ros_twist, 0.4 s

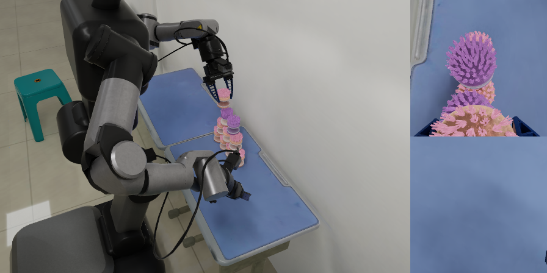R 240 -354 124, 47 33 -82, 57 -82 0, 99. L 390 -24 259, 2 -57 -82, -100 -4 0, 51. Camera -149 -959 997, 33 68 -66, 90 -44 0

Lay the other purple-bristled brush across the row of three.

right_twist: {linear: {x: -0.013, y: -0.023, z: -0.010}, angular: {x: 0.01, y: -0.01, z: -0.02}}
right_gripper: {position: 0.100}
left_twist: {linear: {x: 0.016, y: -0.085, z: -0.040}, angular: {x: -0.01, y: 0.01, z: -0.05}}
left_gripper: {position: 0.038}
